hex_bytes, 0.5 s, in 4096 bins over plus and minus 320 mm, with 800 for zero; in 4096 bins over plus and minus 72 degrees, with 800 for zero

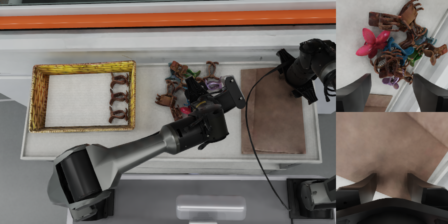R 265 906 311, -2 100 4, -45 -4 89, 51. L 15 812 238, -5 89 46, -44 -43 79, 60. Camera 846, -9 96 25, 100 9 0

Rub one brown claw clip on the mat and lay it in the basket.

8068018018008007FB6B68008038117FF7FC7FF50C
